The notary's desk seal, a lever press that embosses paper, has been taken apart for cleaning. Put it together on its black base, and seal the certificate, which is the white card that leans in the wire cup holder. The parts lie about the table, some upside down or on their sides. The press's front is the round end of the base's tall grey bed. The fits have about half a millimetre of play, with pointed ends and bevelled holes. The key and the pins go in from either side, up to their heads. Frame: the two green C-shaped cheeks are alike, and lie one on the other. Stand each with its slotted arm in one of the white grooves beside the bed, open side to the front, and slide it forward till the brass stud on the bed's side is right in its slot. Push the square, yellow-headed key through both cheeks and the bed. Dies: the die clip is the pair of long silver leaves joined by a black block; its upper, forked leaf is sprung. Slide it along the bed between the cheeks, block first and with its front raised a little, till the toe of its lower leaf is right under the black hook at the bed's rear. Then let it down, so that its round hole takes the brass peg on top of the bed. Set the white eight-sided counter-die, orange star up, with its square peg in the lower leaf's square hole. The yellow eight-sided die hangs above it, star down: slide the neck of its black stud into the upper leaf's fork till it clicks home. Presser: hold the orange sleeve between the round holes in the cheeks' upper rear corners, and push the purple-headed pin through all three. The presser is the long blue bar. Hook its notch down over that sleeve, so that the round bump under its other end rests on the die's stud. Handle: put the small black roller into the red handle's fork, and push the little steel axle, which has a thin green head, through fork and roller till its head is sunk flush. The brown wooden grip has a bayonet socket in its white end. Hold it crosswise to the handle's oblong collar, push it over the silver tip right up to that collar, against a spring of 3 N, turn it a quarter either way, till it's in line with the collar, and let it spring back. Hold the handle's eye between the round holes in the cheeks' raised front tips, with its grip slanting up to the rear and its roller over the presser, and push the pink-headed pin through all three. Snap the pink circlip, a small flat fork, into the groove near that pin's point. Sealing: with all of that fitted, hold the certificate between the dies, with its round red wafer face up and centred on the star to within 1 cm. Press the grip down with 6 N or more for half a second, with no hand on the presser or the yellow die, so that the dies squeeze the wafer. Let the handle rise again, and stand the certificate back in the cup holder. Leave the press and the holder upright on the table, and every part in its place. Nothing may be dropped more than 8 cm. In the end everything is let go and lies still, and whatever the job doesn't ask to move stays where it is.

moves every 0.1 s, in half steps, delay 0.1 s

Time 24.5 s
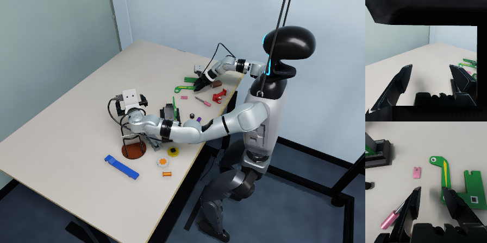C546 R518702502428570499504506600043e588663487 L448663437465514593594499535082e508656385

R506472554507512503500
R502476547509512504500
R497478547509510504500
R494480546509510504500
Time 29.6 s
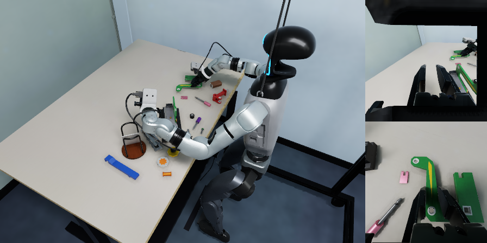C546 R515702509429570500505505600023e582661487 L466661437480511597596521518022e515667377

R521450441477480507490 L551494509500518524500
R523446438475480506490 L551498513500520524500
R525448443477480507490 L548502512498518523500
R526446437475480506490 L548504512497518525500
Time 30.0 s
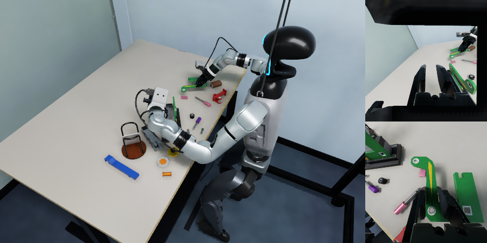C546 R521695500430569483494518598023e589658489 L475660439490509599593535507022e518669374

R528446436474478508490 L549506512497518525500
R528446442477480507490 L545508513498518523500
R527446440475480506490 L546508515497518525500
R528444436475480506490 L548510516497520525500
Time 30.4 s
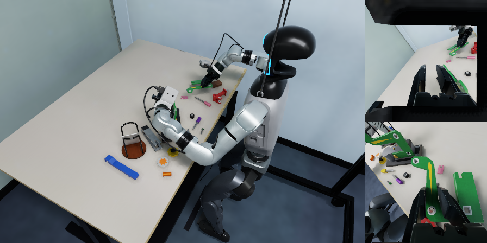C546 R526689490433565465483531593023e594654490 L483661442500509600587548496022e520671374

R528448442475482506490 L544510514498518523500
R528448442477480507490 L550512517498520528500
R528446442477480507490 L556514518496522531500
R527450462482486505490 L563516521496526536500
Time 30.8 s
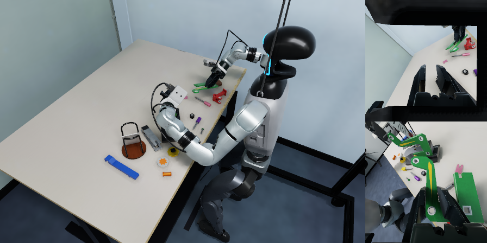C546 R531683482436560451474542587023e598651490 L489661445508511599579559487022e520672374

R523456484487492505490 L564516524496528536500
R513468500493496506490 L563520526496528536500
R504478502497498505490 L560520527496528536500
R497484501497500505490 L557522529496528536500
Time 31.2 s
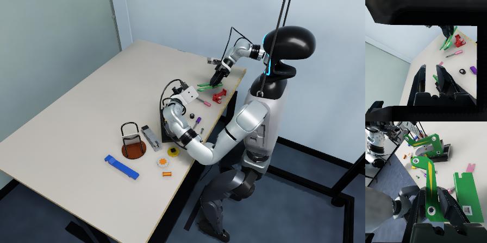C546 R536677477440556442467549581023e601648489 L502663450524517596559576472022e521673376

R496488503 L556522531496528536500
R498488504 L549528537494526535500
R498488504 L540534537495524533500
R496490503 L525528527496516522500
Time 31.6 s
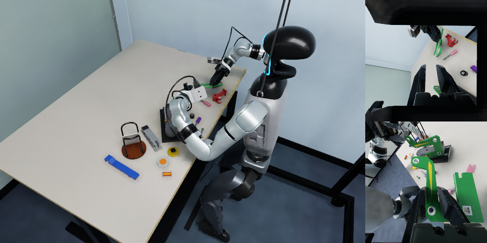C546 R536676477440555442467549581023e601648489 L511666456535525590535586463022e520673381

R497496501 L516526523496514518500
L511522523497512516500
L512522526499512515500
L510522520498510513500
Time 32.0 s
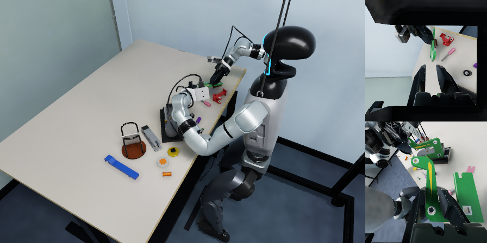C546 R536676477439554442466549580023e601648489 L515670461540532586520589458022e518672385

L507516514498506508500
L503512512
L505508513501502503500
L506506516
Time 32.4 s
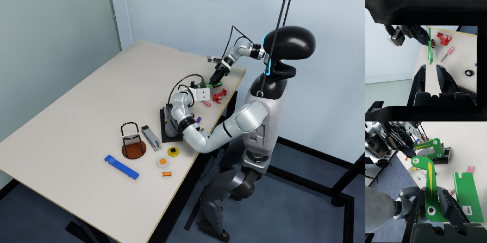C546 R536676477439554442466549580023e601648489 L517673463542535584513589456022e518671388

L506506516
L505508513500500500500
L502506510
L500502504
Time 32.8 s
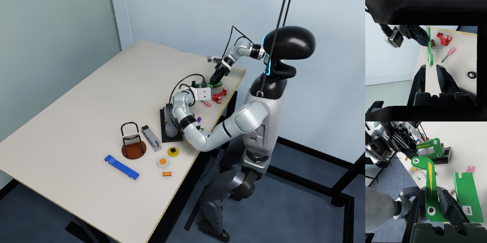C546 R536676478439554442466549580023e601648489 L518674465542535584512589456022e518672390

hold
hold
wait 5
L504504511
L507508517499500497500
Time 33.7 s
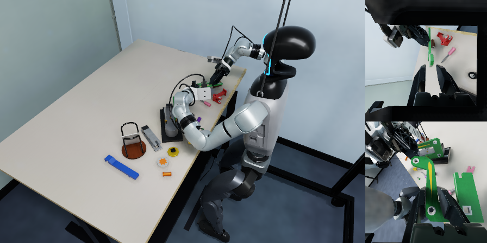C546 R536676478439554442466549580023e601648489 L518674466542535584512589457022e518672390

L508512520
L505510513
L506508512
L507508512
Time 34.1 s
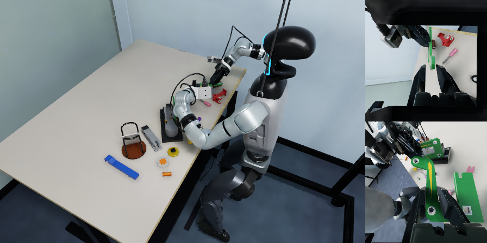C546 R536676478439554442466549580023e601648489 L519675469543534584513589457022e519672392

L508506511
L506506512
L507506512
L506506510
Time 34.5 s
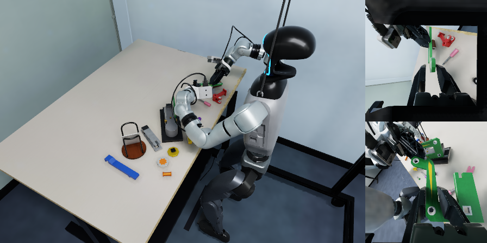C546 R536676478439554442466549580023e601648489 L520676470542535584513589456022e519672393

L505504504
hold
L502502501498500499477
L502502501498500499477
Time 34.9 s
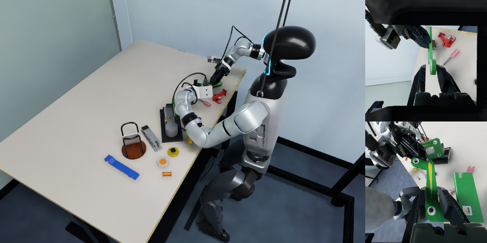C546 R536676478439554442466549580023e601648489 L520676471542535584513589456016e520672394

L502500501500500500490
L502500501500500500494
L502500501500500500494
L502500501500500500494
hold
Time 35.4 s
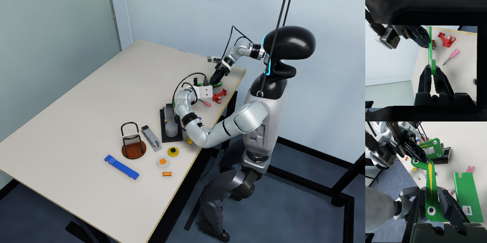C546 R536676478439554442467549580023e601648489 L520677471542535584514589456006e520672394

hold
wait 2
R499498502502500501515
R497498501501502503515
R506490507499500502513
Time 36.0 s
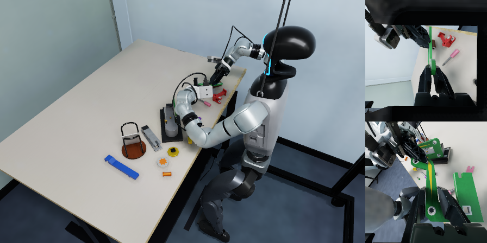C546 R535676478439554442467549581029e601648489 L520677471542535584514589456006e520672394

R515484511
R526474524
R533470533
R509462524506498516500
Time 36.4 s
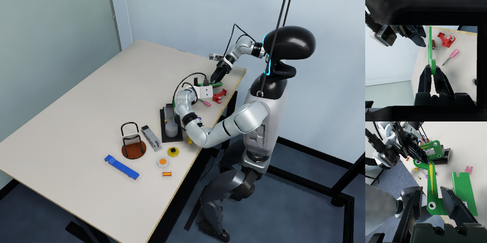C546 R538673480439553441466550580036e603646489 L520677471542535584513589456006e520672394

R481458511510494531500
R459456498511490543500
R452458493512488544500
R451462492512490544500 L480486482496490494494
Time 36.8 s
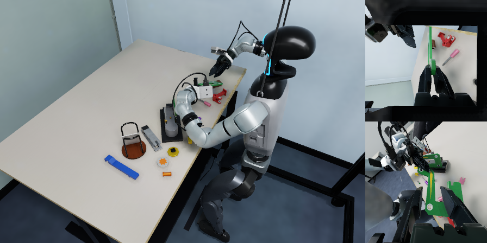C546 R535666481432543441455540580036e603645489 L520677471542535584514589456006e520672394

R452466493512490541500 L459472465490478489494
R467478495509494528500 L460472468492478489494
R469480496509494527500 L458468467491476487494
R466482493509494527500 L452468462489474486494
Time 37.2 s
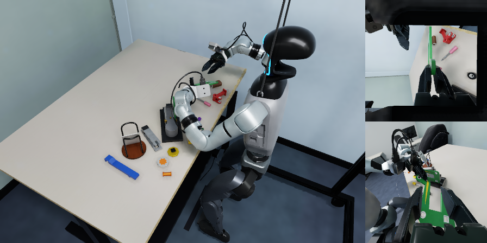C546 R528660480426529439444524579036e600651489 L515673467535537586522586454006e519672390

R468482493508494526500 L452470462489474486494
R468482493509494527500 L449468463490472484494
R464480492510492529500 L444468460488470483494
R469482492509492527500 L450476465491474487494
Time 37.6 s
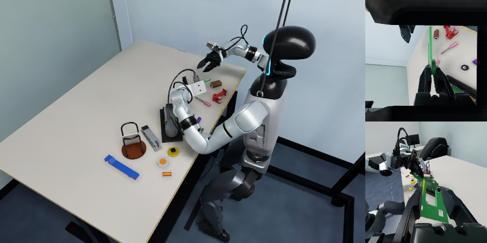C546 R522656479424518437438510578036e596654489 L506668460525540588536581453006e518671386

R484496497507496512500 L446476470493472483494
R496504498 L437476470492468479494e483474476
R499504497 L425478467492460474494e479470474
R500504496 L424484468493460472494
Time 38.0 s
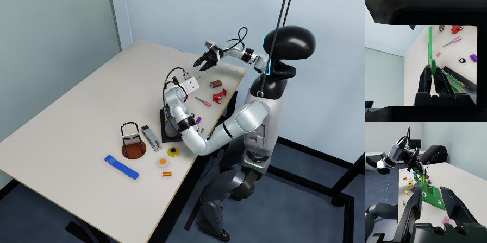C546 R519655478424513436436502577036e593656489 L497665454513543589552574457006e515668383

R502504496 L431490474497460470494
R502504496 L428492470497460470494
R502504496 L433498468495462469494
L436500467495462469494
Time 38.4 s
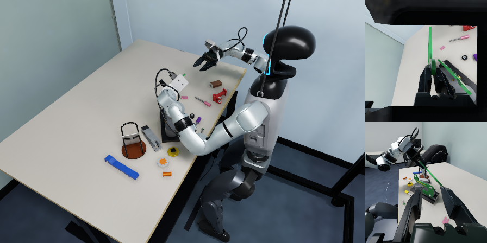C546 R519655478424514436436502577036e593656489 L486664449501544590573561469006e513665380

L444506464496464467494
L449508463494464466494e493482483
L456510461495466464494e493482481
L463514462495466464494
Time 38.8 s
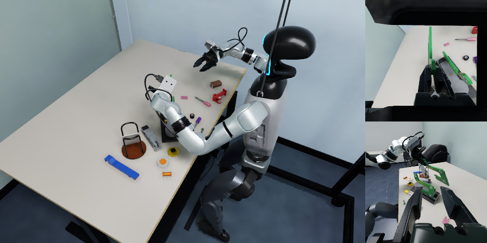C546 R519655478425514436436502576036e593656489 L477665443492547588588545484006e512663379

L475522468496468463494
L477524465496468463494
L487534472496468463494
L496542476497470461494
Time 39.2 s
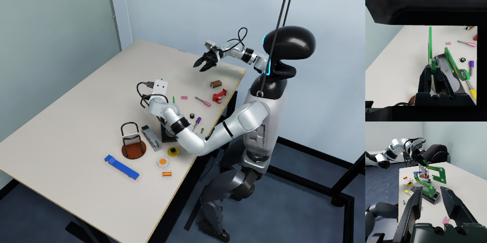C546 R519655478425514436435502576036e593656489 L474669438488552585597524500006e512662378

L505544489497476465494
L511540496498484472494
L511532501499488479494
L507526499499490484494
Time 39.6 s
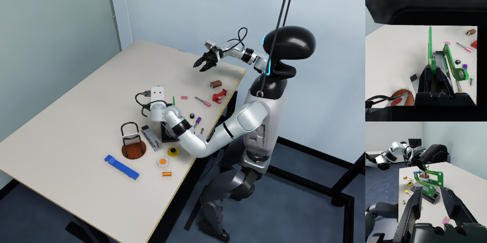C546 R519655478425514436436502576036e593656489 L476677437488555583599504512006e514665378

L503518499499492488494
L504514495498494495494
L509510495
L512508494499496497494
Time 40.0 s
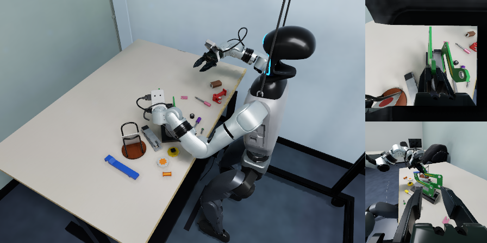C546 R519655478425514436436502576036e593656489 L478681437489556582599497515006e515667378

L511506496
L511506496
L506504496
hold
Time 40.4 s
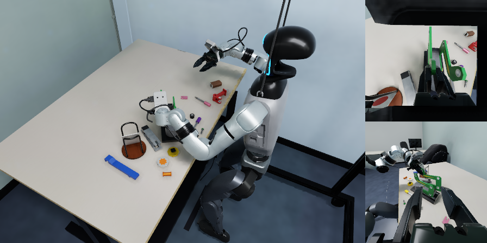C546 R519655478425514436436502576036e593656489 L481682437489556582599495516006e517669378

L497500496
L496500498
L497500496
L497500496
L496500498
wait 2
L498498495498500499494
L500498491
L499498493
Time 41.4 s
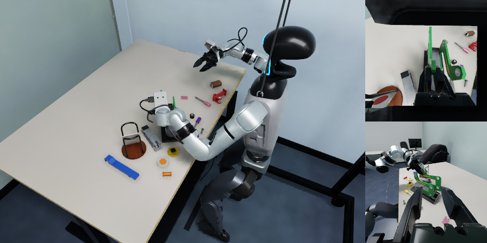C546 R519655478425514436436502576036e593656489 L480682436488557581598496517006e517669377

hold
L505500498
L511502496
L510504498
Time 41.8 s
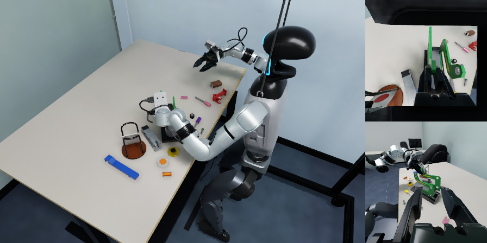C546 R519655478425514436436502576036e593656489 L481682435488557581598496517006e517669377

L505504498
L502504501
L502504501
L504508502
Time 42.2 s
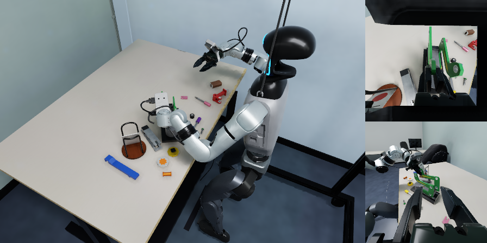C546 R519655478425514436436502576036e593656489 L482682435489557581598496517006e518669376

L504514500
L503516499
L502514501
L502514501500500504494
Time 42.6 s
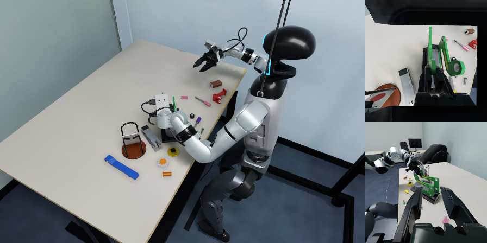C546 R519655478425514436436502576036e593656489 L482684435489557581598495517006e519670376

L504516500501502507494
L506516501499502511494
L505514503499502511494
L504510502498500508494
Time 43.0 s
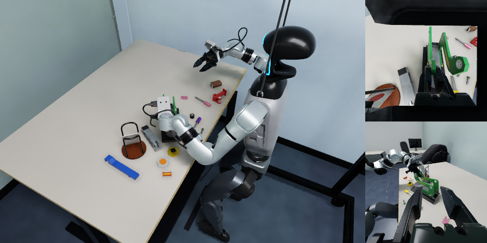C546 R519655478425514436436502576036e593656489 L483687435488557581599499516006e520672375

L502506501
L500506500
L500506500
L498506499
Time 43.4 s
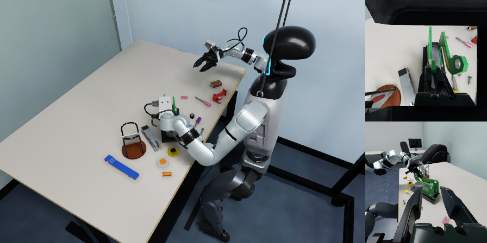C546 R519655478425514436436502576036e593656489 L483687435487556582599502515006e521673375

L498506499
L498506499
L498506499
L499506497
L501504494
L501504489
L502504487
L501504485
L500504482
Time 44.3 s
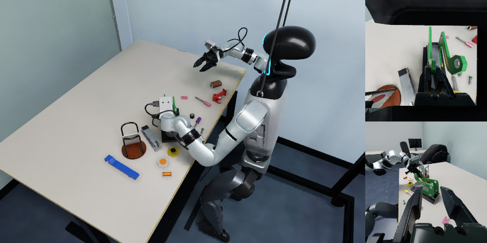C546 R519655478425514436436502576036e593656489 L483687435486556582599503515006e522673374

L500504482
L501504485
L499502488
L498500495490498498494
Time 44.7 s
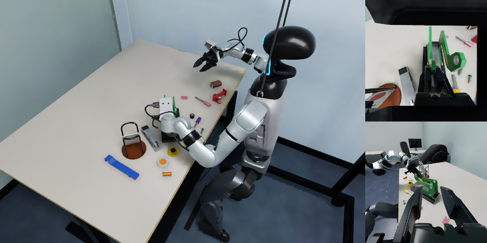C546 R519655478425514436436502576036e593656489 L483687433486556582599503515006e522673374

L498500499484498497494
L497500505478498496494
L499500506478498496494
L499500506478498494494
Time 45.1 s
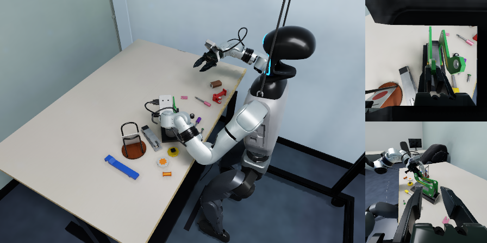C546 R519655478425514436436502576036e593656489 L483686434486561578599503515006e519671375

L499500506480498495494
L499502497486498496494
L500504487493498497494
L501504479
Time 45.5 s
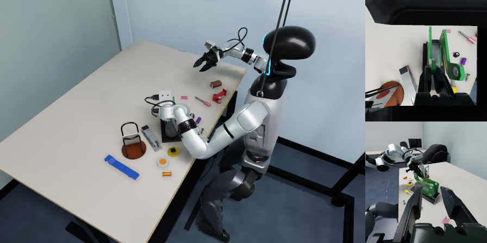C546 R519655478425514436436502576036e593656489 L483685436487569571599504515006e515667378

L502502477
L501502480
L500502487
L500504491
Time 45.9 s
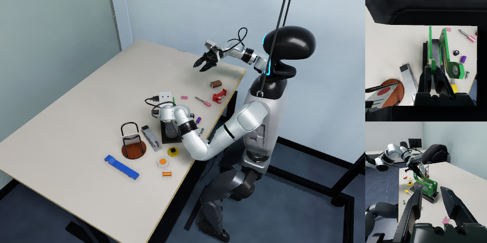C546 R519655478425514436436502576036e593656489 L483686434486569571599504515006e516667376

L500504491
L500502491
L499502493
L500502496
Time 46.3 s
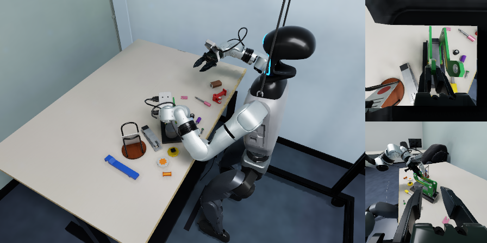C546 R519655478425514436436502576036e593656489 L483685433487570570599503515006e516667376

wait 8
L500502496
L502502492
L501502489
L502502487
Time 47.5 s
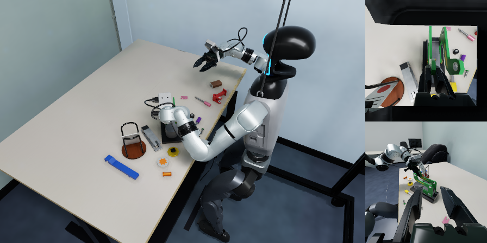C546 R519655478425514436436502576036e593656489 L483686432487570570599503516006e516667375

L502502492
L501502494
L501502498
hold
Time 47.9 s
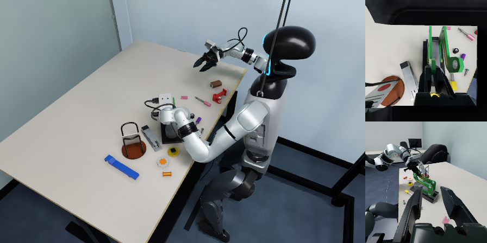C546 R519655478425514436436502576036e593656489 L484686431487570571599503516006e516667374

hold
L501502498498500499515
L501502498498500499515
L501496503499504502512
L501490507502506505500
L501490507503504504500
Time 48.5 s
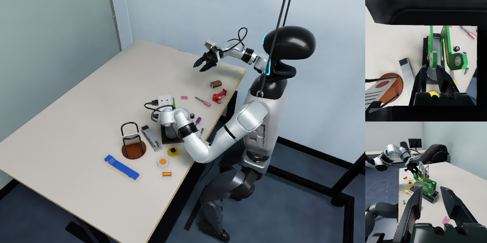C546 R519655478425514436436502576036e593656489 L483687430487571569598501517019e516667374

L500492504
L500494504
L500486496
L502480486
